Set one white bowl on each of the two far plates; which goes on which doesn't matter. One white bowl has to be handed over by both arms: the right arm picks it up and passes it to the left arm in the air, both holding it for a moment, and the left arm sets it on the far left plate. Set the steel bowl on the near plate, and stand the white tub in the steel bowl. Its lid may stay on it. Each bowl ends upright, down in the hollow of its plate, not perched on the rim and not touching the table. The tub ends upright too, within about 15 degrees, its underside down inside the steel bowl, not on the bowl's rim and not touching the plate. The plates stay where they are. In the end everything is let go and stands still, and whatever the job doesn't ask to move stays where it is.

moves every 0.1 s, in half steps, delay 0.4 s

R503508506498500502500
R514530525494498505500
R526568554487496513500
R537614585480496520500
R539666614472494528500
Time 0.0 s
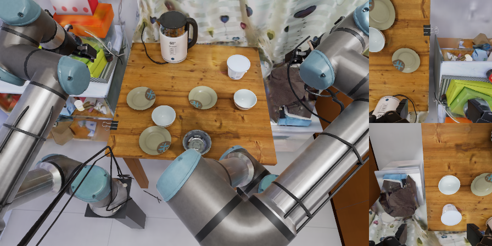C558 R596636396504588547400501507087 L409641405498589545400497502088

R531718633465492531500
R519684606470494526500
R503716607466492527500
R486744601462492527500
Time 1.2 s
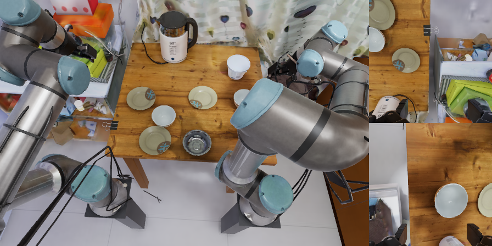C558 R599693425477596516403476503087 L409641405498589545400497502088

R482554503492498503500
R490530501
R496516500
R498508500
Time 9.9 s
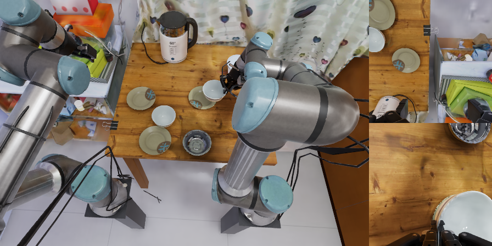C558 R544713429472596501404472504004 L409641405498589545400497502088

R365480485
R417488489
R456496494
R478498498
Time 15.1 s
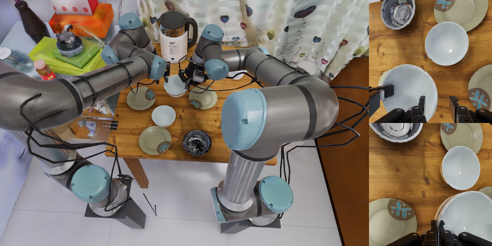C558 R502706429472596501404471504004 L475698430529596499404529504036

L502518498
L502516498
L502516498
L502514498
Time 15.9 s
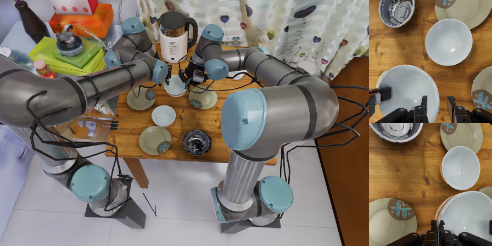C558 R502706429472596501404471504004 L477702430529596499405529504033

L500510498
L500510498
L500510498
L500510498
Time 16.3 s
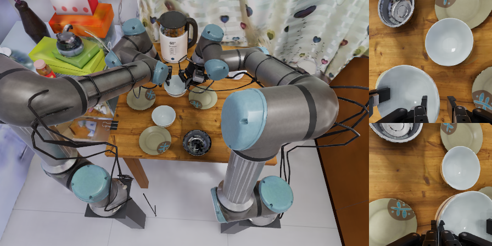C558 R502706429472596501404471504004 L477703430529596499405529504033

L500510498
L500510498
L500510498
L500508498
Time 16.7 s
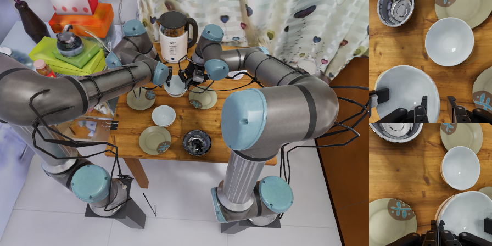C558 R502706429472596501404471504004 L477704430529596499405529504033

L500506500
L498504500
hold
hold
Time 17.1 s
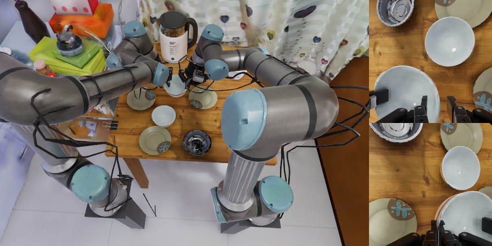C558 R502706429472596501404471504004 L478705430529596499405529504033

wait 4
L500500500500500500467
L500500500500500500467
L500500500500500500467
hold
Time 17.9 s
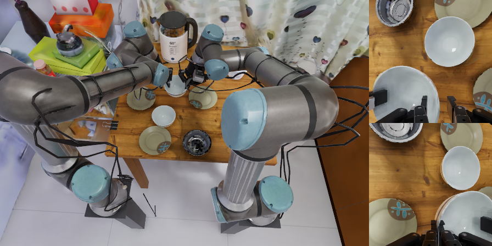C558 R502706429472596501404471504004 L478706430529596499404529504033

L500500500500500500479
L500500500500500500494
L500500500500500500495
L500500500500500500495
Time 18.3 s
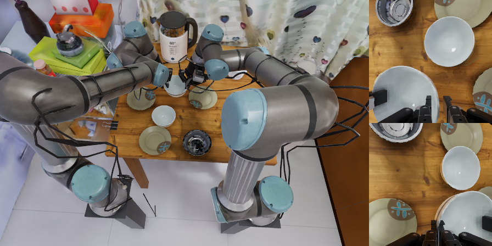C558 R502706429472596501404471504004 L477706430529596499404529504006

L500500500500500500495
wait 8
R500500500500500502529
R500500500500500502529
R500498500500500502529
R500498500500500502529
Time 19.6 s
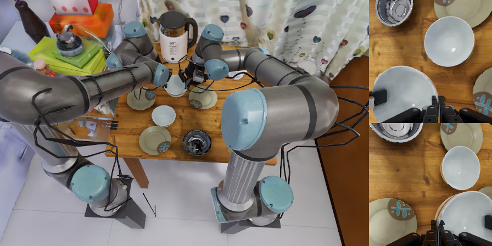C558 R502706429472596501404471504004 L477706430529596499404529504005

R514462499500500500519
R524424498
R522386498
R516356497
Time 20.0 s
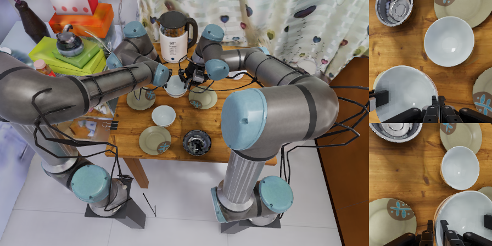C558 R502706429471596501405471504029 L477706430529596499404529504004

R507342493
R499334486
R492330479
R486330473
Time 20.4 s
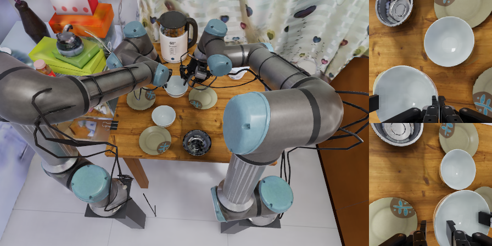C558 R504698428471596501405471504033 L477706430529596499404529504004

R481330464
R479332458
R476338452
R474344450
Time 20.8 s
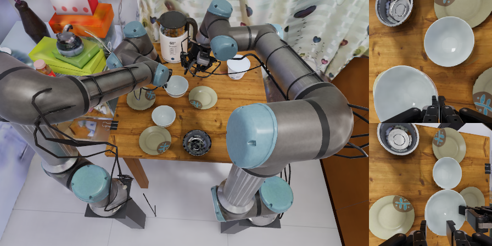C558 R504679427471596501405471504033 L477706430529596499404529504004

R479380458
R485414469
R492448481
R495472490
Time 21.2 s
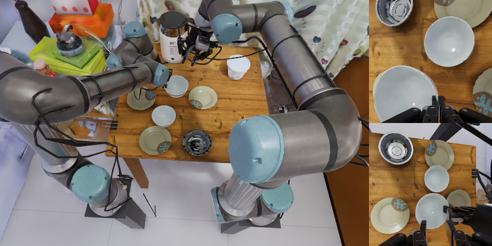C558 R501659423470596501405470504033 L477706430529596499404529504004

R496486496
R498494498
hold
hold
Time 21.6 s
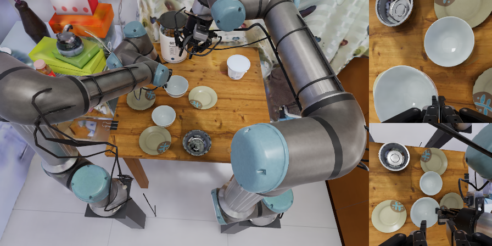C558 R499647419470596501405470504033 L477706430529596499404529504004

hold
hold
hold
L473510510
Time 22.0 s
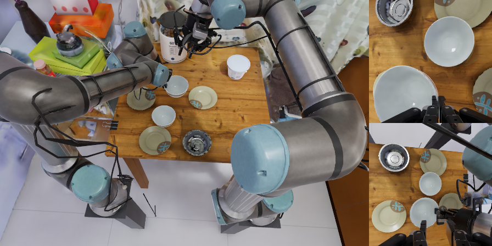C558 R499646418471596501404471504033 L477706430529596499404529504004

L405536528
L316570547
L237598549
L272584538
L261588523
L303572508
L356552500
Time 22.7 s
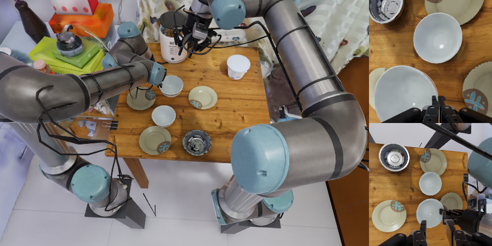C558 R499646418471596501404471504033 L468709433529596499404529504004

L408534498
L450518496
L476510498
L488506497
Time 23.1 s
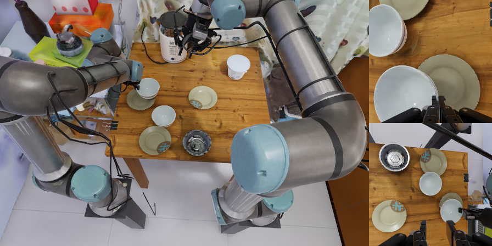C558 R499646418471596501404471504033 L440719437529596499404529504004

L494504498
hold
hold
hold
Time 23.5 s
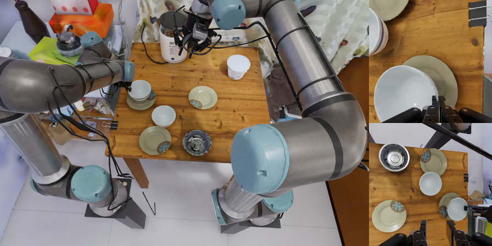C558 R499646418471596501404471504033 L431722436529596499404529504004

hold
hold
L502504502
L502510502
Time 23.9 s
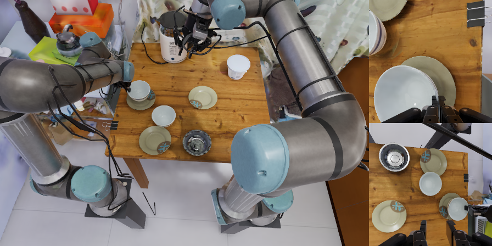C558 R499646418471596501404471504033 L430723436529596499404529504004

L502514502
L502516500
L502518500
L502516500
L502516500
L500514500
L500512500
L500512500
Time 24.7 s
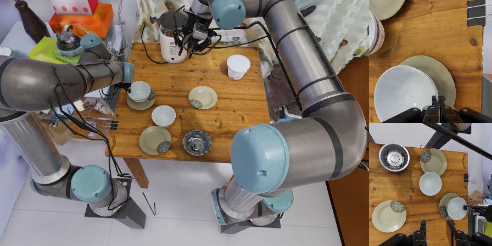C558 R499646418471596501404471504033 L430725436529596499404529504004

L500510500
L500510500
L500508500
L500508500
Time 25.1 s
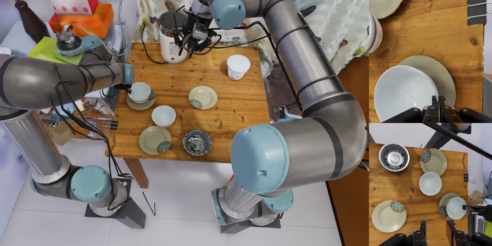C558 R499646418471596501404471504033 L430727436529596499404529504004

L502508500
L502508500
L500508500
L500508500
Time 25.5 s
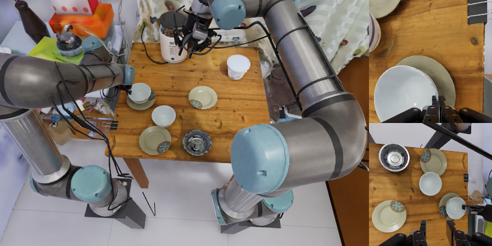C558 R499646418471596501404471504033 L430728436529596499404529504004

L500508500
L500510500
L500508500
L500506500
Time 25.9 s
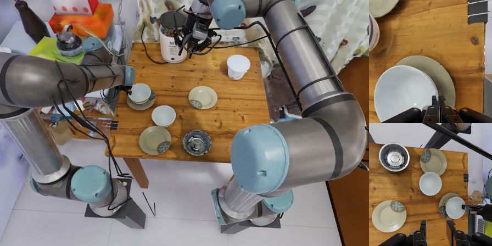C558 R499646418471596501404471504033 L430729436529596499404529504004

L500504500
hold
hold
hold
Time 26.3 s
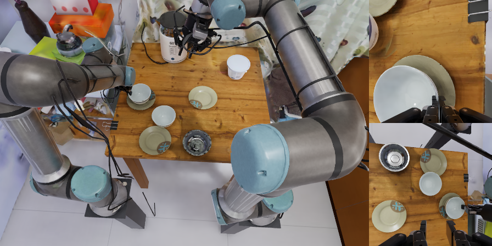C558 R499646418471596501404471504033 L430729436529596499404529504004

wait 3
L500502498500500500529
L500502498500500500529
L500502498500500500529
L500502498500500500529
L488462501500500500518
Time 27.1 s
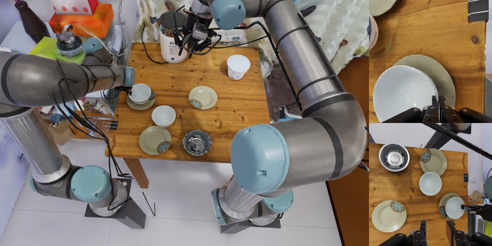C558 R499646418471596501404471504033 L431730437529596499404529504004

L476424502
L476380480492486497540
L479350458485472493540
L487332437479458488540
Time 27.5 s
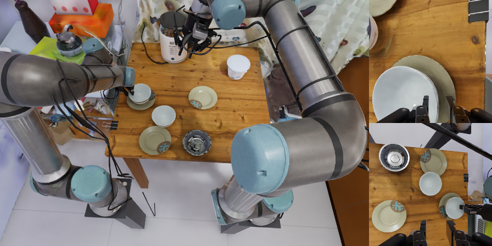C558 R499646418471596501404471504033 L431730436529596499404529504033

L493366443481462490540
L495360435479458488540
L497358434477456488529
L496348427475450486515
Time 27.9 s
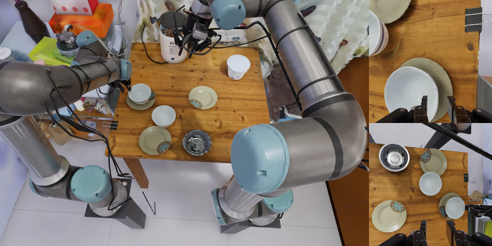C558 R499646418471596501404471504033 L428718434530595497405530499038

L497374440479460490515
L498406456485470493507
L498442472490482495500
L499468486496490498500
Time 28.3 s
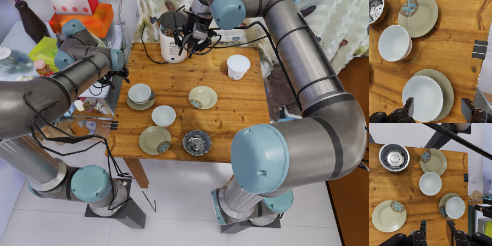C558 R499646418471596501404471504033 L428701427536593495408534479077

L499482492
L500490498
L500494498
L500496500
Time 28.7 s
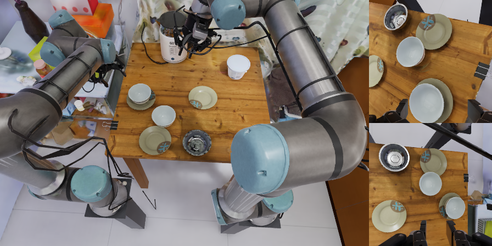C558 R499646418471596501404471504033 L427689421540591493414535464088

hold
hold
hold
hold
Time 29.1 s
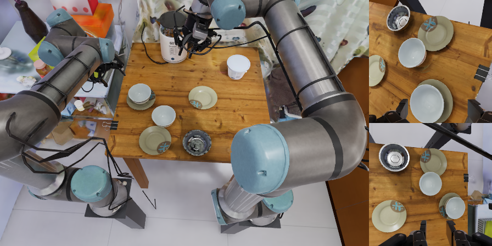C558 R499646418471596501404471504033 L427688420540591493414535462088

hold
R498510502
R494540505
R485584511
R475638512
R467688507
R462728495
R462758477
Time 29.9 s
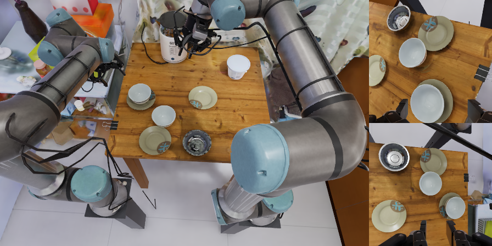C558 R499648418471596501404471504033 L427687420540591494414535462088

R470704473
R474710456
R479708438
R482712420
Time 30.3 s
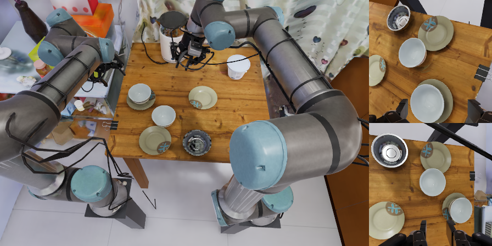C558 R495672420471596501404471504033 L427687420540591494414535462088

R487702411
R493672411
R496628425
R498584448
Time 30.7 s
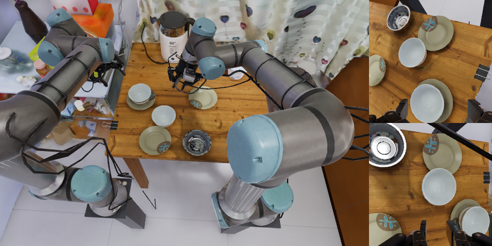C558 R492694415471596501404471504033 L427687420540591494414535462088

R501548468
R499526484
R501512492
R500506496
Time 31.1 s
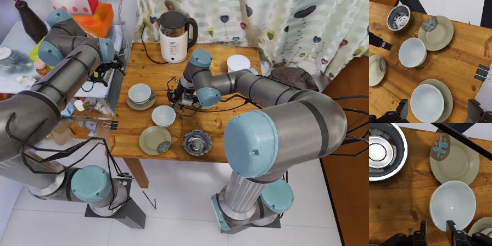C558 R491715405471596501404471504033 L427687420540591494414535462088

R500504498
hold
hold
hold
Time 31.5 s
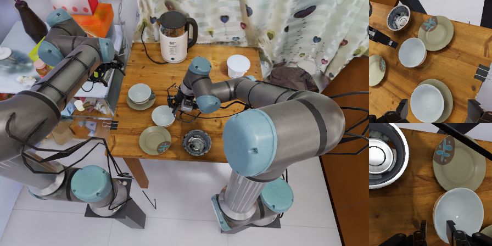C558 R491720403471596501404471504033 L427687420540591494414535462088

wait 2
R498508500
R494516500
R492522501
R490526499
R490526501
R492524499
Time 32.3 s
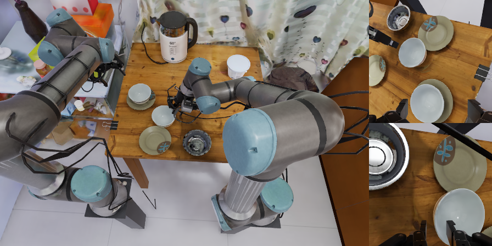C558 R490720402471596501404471504033 L427687420540591494414535462088

R492522499
R494522500
R494520500
R496518500
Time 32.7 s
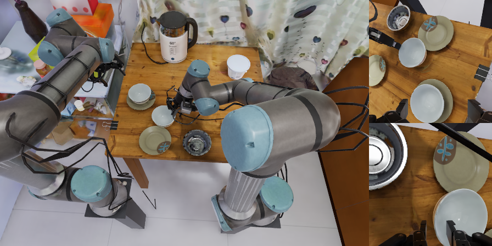C558 R489723402471596501404471504033 L427687420540591494414535462088

R496516502
R496516502
R496514502
R496512500
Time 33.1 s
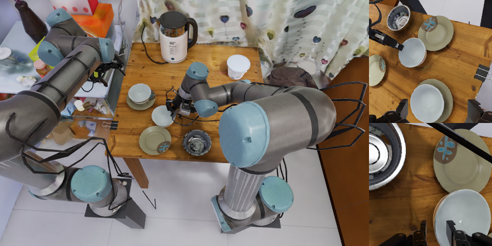C558 R489726402471596501404471504033 L427687420540591494414535462088

R496512500
R496510500
R498510500
R498508500
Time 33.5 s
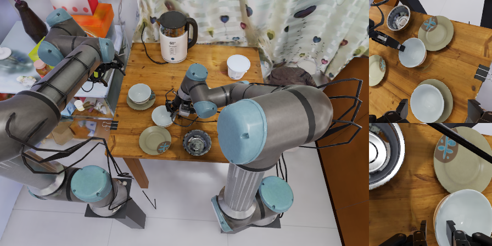C558 R488728403471596501404471504033 L427687420540591494414535462088

R498508500
R498508500
R498508500
R498508500
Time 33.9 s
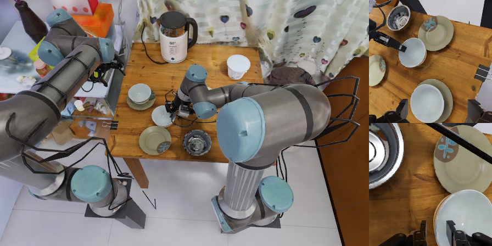C558 R488729403471596501404471504033 L427687420540591494414535462088

R498508500
R498508500
R498508500
R498506500
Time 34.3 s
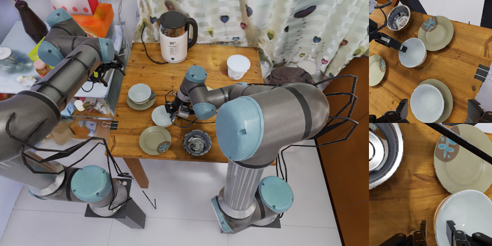C558 R487730403471596501404471504033 L427687420540591493414535462088

R498504500
hold
hold
hold
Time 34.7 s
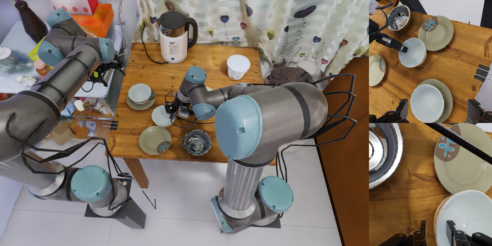C558 R487731403471596501404471504033 L427687420540591493414535462088

hold
R500500500500500500467
R500500500500500500467
R500500500500500500467
hold
R500500500500500500478
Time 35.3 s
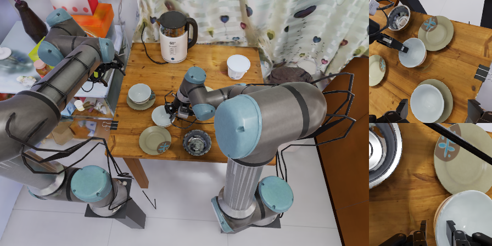C558 R487731403471596501404471504033 L427687420540591493414535462088

R500500500500500500493
R500500500500500500495
R500500500500500500495
R500492500500500500495
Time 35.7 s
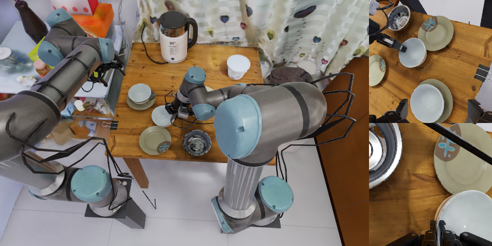C558 R487731403471596501404471504005 L427687420540591493414535462088

R500484500
R502468500
R502452502
R505432506
R507418509
R507430509
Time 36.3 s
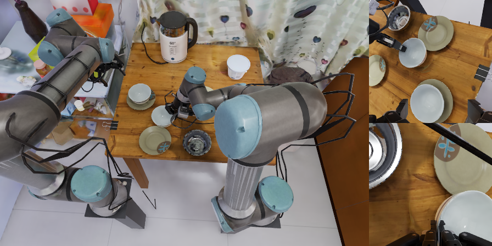C558 R487731402471596501404471504005 L427687420540591493414535462088

R507446509
R503466506
R502480504
R502488504
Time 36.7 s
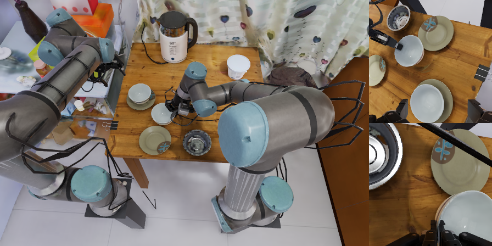C558 R487724402471596501404471504005 L427687420540591493414535462088

R500492504
R500494504
R500496502
hold
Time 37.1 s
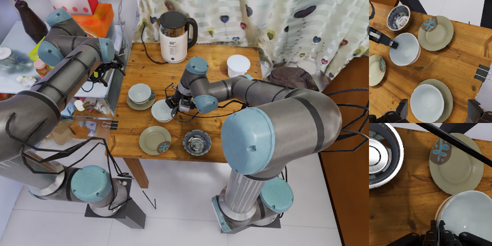C558 R488720403471596501404471504005 L427687420540591493414535462088

hold
hold
hold
hold
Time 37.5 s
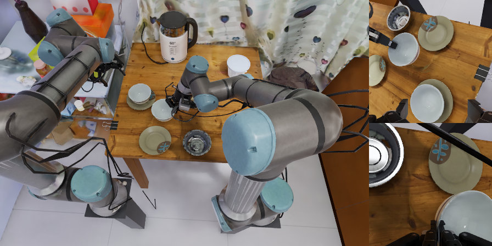C558 R488719403471596501404471504005 L427687420540591493414535462088

R516504519
R563508567
R630514627
R704520677
R682518651
R720520658
R727520643
R680516607
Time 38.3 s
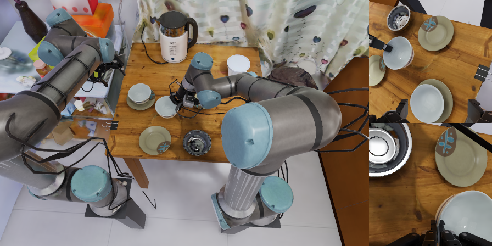C558 R495719411471596502404471504005 L427687420540591493414535462088

R654514583
R600510550
R560506529
R533504515
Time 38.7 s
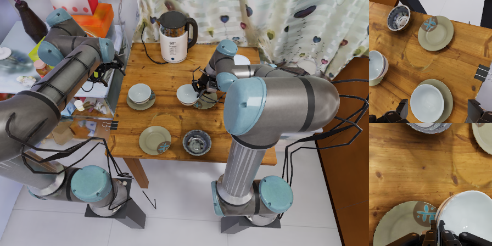C558 R520722430471596502404471504005 L427687420540591493414535462088

R516504505
R508502503
R504502500
hold
